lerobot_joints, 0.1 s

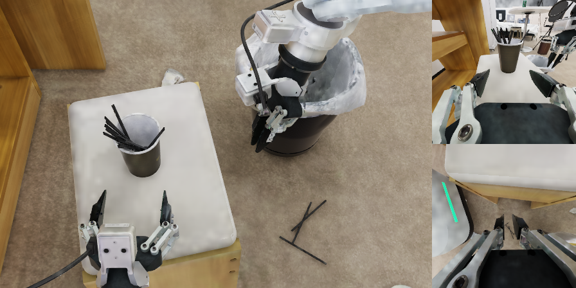R joints 52 30 -96 103 60 -38 -47, 418 -185 415, -1 39 -92, 94 -31 -14, 17. L joints 71 -57 -16 -129 -26 26 11, 444 33 476, 75 -62 -23, -64 -77 0, 84. Camera 130 149 1138, 39 -33 -86, -64 -77 0
{"right_j1.pos": 51.8, "right_j2.pos": 30.0, "right_j3.pos": -95.8, "right_j4.pos": 103.4, "right_j5.pos": 59.5, "right_j6.pos": -38.2, "right_j7.pos": -47.0, "right_grip.pos": 17, "left_j1.pos": 71.3, "left_j2.pos": -56.7, "left_j3.pos": -15.9, "left_j4.pos": -129.3, "left_j5.pos": -25.6, "left_j6.pos": 25.6, "left_j7.pos": 10.6, "left_grip.pos": 83}

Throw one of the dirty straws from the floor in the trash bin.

{"right_j1.pos": 54.4, "right_j2.pos": 31.0, "right_j3.pos": -107.8, "right_j4.pos": 108.2, "right_j5.pos": 73.2, "right_j6.pos": -41.6, "right_j7.pos": -29.2, "right_grip.pos": 18, "left_j1.pos": 76.2, "left_j2.pos": -53.3, "left_j3.pos": -19.6, "left_j4.pos": -132.8, "left_j5.pos": -28.1, "left_j6.pos": 23.8, "left_j7.pos": 10.3, "left_grip.pos": 84}
